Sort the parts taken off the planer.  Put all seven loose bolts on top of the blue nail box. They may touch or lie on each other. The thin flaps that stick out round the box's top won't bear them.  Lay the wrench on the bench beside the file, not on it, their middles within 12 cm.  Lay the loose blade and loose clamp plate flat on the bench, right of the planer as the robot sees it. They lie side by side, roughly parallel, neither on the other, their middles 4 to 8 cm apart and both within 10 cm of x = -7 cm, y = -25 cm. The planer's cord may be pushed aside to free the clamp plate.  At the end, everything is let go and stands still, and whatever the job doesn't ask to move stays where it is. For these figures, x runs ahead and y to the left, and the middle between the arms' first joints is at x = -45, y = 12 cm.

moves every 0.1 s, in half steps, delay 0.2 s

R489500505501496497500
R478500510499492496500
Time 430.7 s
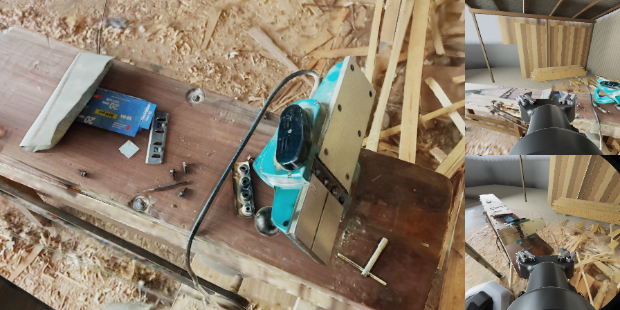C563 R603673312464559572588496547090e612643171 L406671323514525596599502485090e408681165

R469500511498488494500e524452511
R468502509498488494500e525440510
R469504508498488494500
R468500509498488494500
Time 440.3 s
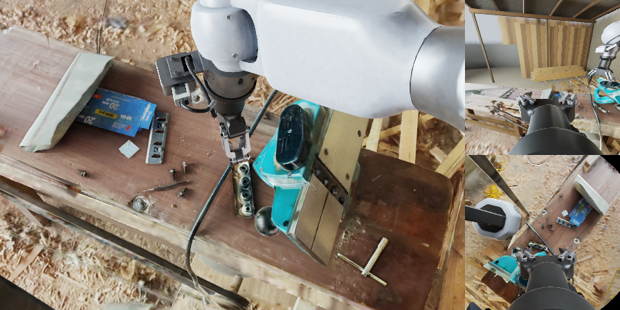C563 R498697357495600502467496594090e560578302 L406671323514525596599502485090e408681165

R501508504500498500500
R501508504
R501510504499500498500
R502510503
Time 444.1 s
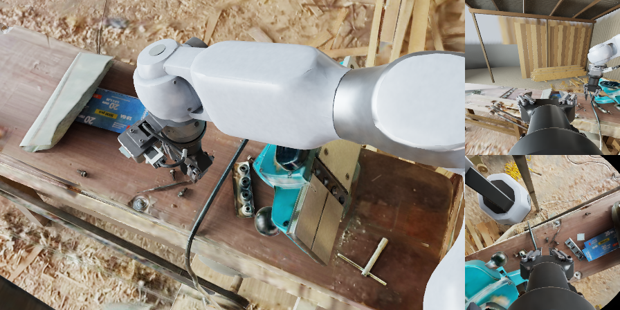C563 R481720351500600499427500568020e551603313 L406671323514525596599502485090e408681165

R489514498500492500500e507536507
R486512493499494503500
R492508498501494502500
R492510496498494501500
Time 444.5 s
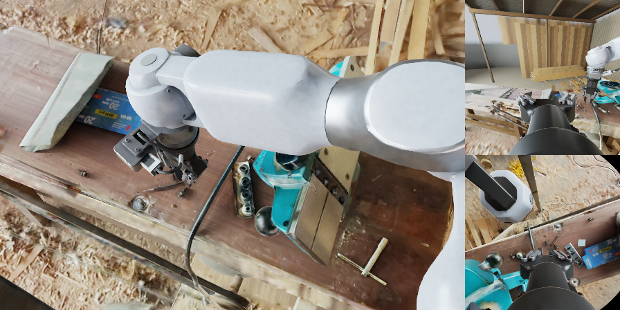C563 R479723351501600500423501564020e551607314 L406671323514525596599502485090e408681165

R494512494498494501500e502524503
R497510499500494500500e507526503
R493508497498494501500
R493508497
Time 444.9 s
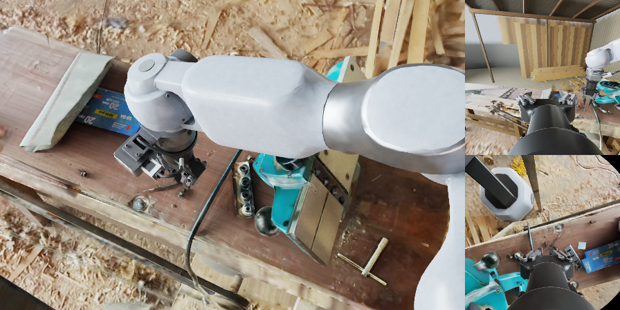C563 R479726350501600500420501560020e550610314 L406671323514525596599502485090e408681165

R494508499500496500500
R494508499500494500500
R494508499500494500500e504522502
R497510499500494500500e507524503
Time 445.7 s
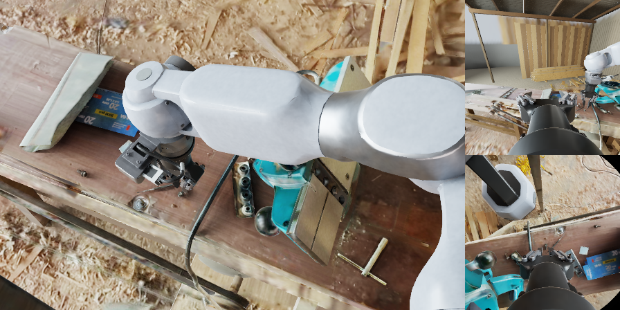C563 R478729350501600499416501555020e550615315 L406671323514525596599502485090e408681165

Re507512500
Re507510500
hold
hold
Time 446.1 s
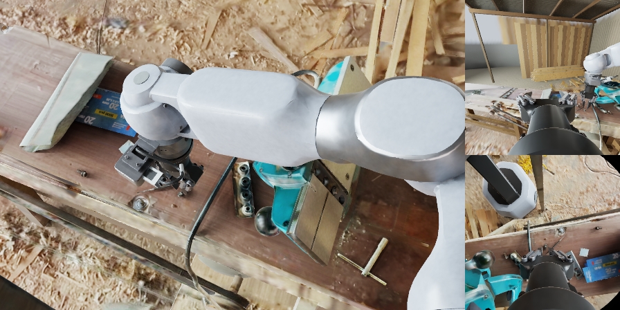C563 R477730350502600499415502553020e550617315 L406671323514525596599502485090e408681165

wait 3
R498510501
R499522503
R500520500
R500514500
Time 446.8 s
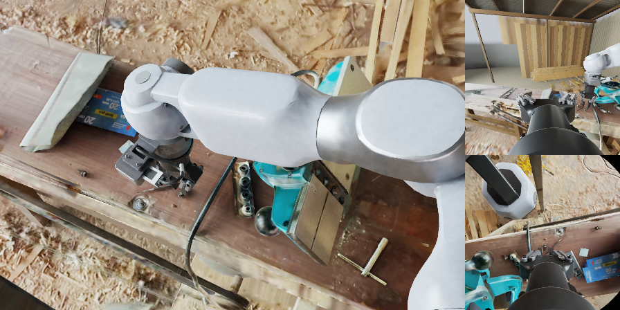C563 R477732350501600499416501553020e550618315 L406671323514525596599502485090e408681165

R498514501
R500510500501498502480e504516499
R499506498500498500480e507512500
R498502494500500500490
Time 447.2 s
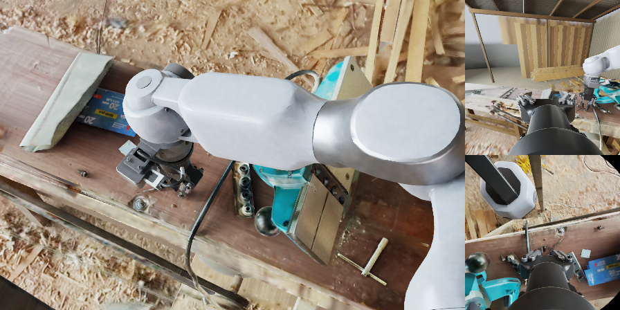C563 R477734351501600500415501553011e550620315 L406671323514525596599502485090e408681165

R496502493
R497502495
R497502492
R498490494
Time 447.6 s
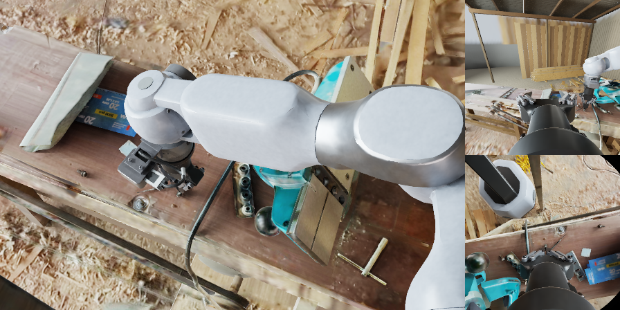C563 R477734351501600500416501554005e551621315 L406671323514525596599502485090e408681165

R497478492
R496468493
R496468493
R497470492
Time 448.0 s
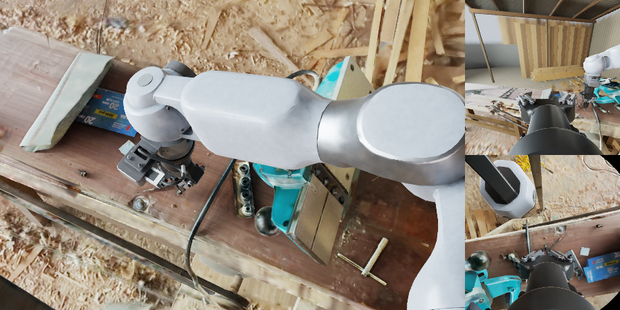C563 R477731351501600500416501554005e551619315 L406671323514525596599502485090e408681165

R497472492
R494470492
R496470493
R497482492
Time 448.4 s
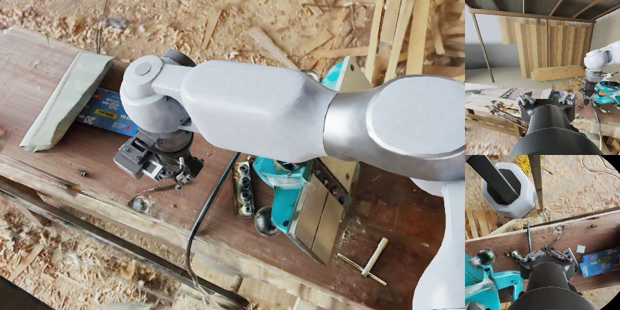C563 R477725351501600500416501554005e552616315 L406671323514525596599502485090e408681165

R497496492
R498500489
R499500491
R497500492
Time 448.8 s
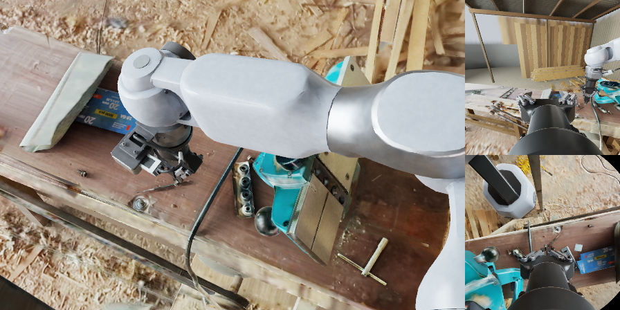C563 R477722351501600500416501554005e553614315 L406671323514525596599502485090e408681165

R497500492
R497500492
R497500492
R497500492
R497500492
R498500494
R498500497
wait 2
R489504512502498503496e498506501
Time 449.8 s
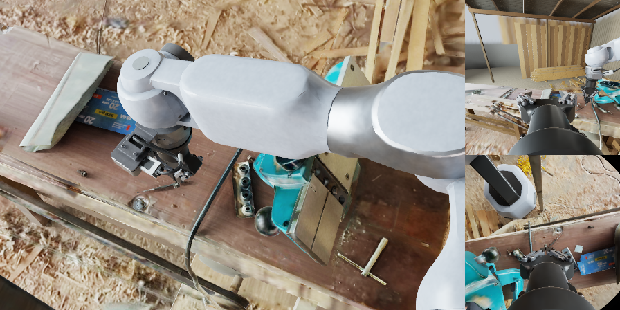C563 R477722351501600500416501554005e552615315 L406671323514525596599502485090e408681165

R458512549512494514496e492518503
R425518600525492527496e485536503
R402516632535492535496e482548502
R392510641538490540496e478558500
R392502631538488542496e477562498
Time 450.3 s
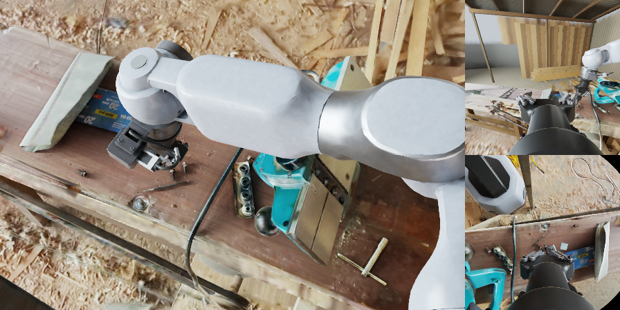C563 R462725368483597516414477545005e550621315 L406671323514525596599502485090e408681165

R407496617534488540496e478560495
R428494593528490532496e477554494
R450494569521494524496e481544493
R474498541512496514496e488528496
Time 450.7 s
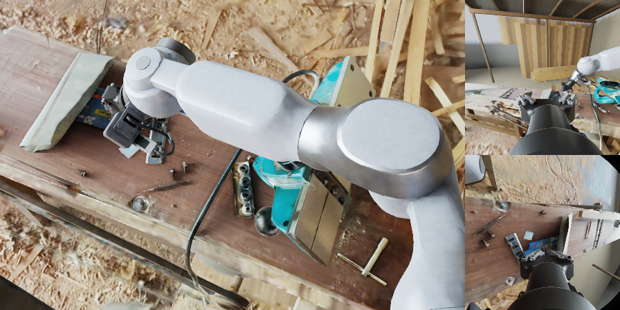C563 R440723390453581536421444525005e546631314 L406671323514525596599502485090e408681165

R496502519e494512499
R502500511
R503500508
R503500508
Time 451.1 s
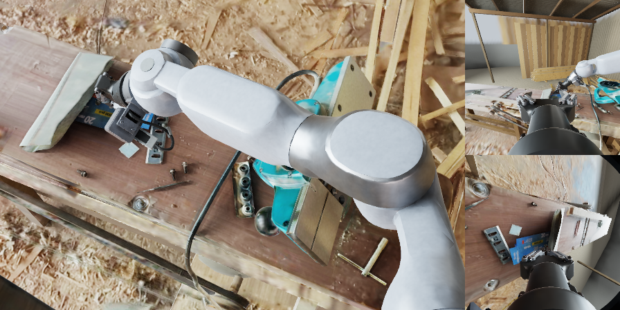C563 R436723395448576538424438521005e544635314 L406671323514525596599502485090e408681165

R504500507
R504500507
R503502505
R503502505
R503500505
R503500505
R503500505
R503500505
R503500505
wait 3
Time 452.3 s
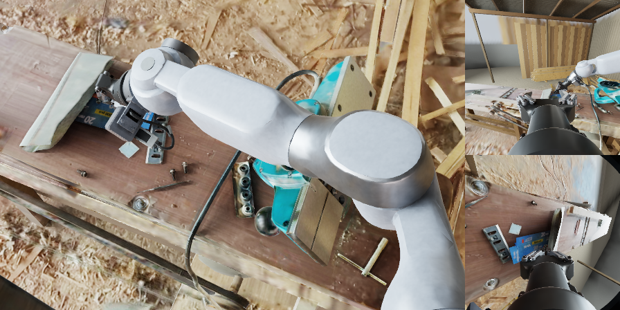C563 R437723396448576539425438521005e543636314 L406671323514525596599502485090e408681165

hold
R498510501
R495518503
R496516501
R499514503
R499514503
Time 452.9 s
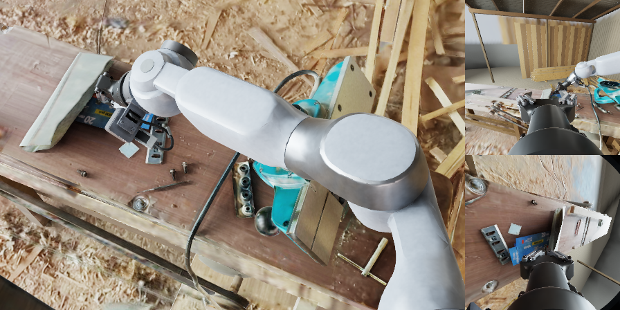C563 R436725396448576539425438521005e542637313 L406671323514525596599502485090e408681165

R500510500500500500514
R502504499500500500514
R504488499500500500511e505480504
R507478496e511472505
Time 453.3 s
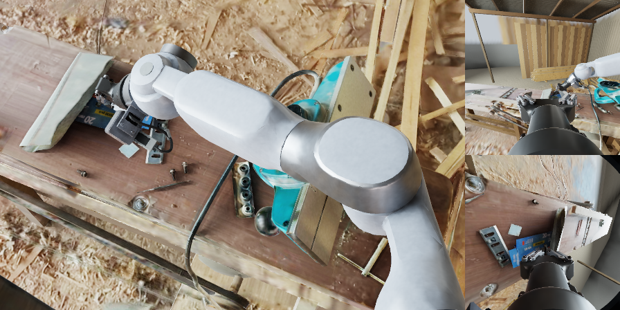C563 R435726396448576539425437521014e542637313 L406671323514525596599502485090e408681165

R506470494
R503472486
R503472486
R499480488
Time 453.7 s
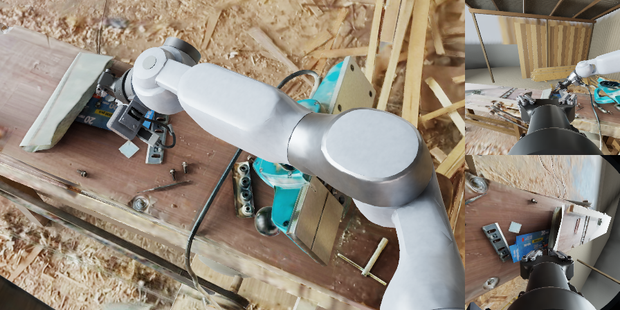C563 R438722396448576539425438521017e544634314 L406671323514525596599502485090e408681165

R496492491
R496500491
R496500493
R496500493
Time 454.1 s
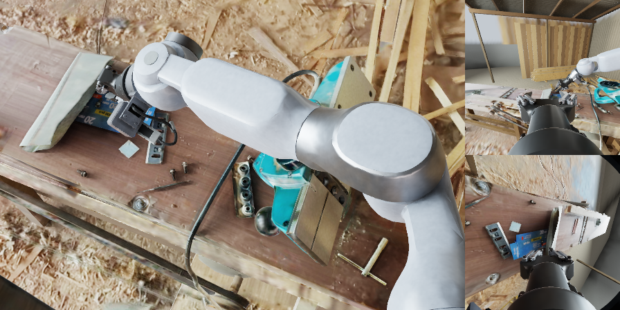C563 R438719396448576539425437521017e545632314 L406671323514525596599502485090e408681165

R496500493
R497500495
R497500495
R497500495
R498500494
R498500494
R497500495
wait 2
R501502487497496495500e498494501
R512510461490486485500e498482501
R531516431485474474500e499466503
R559520411482464462500e499452503
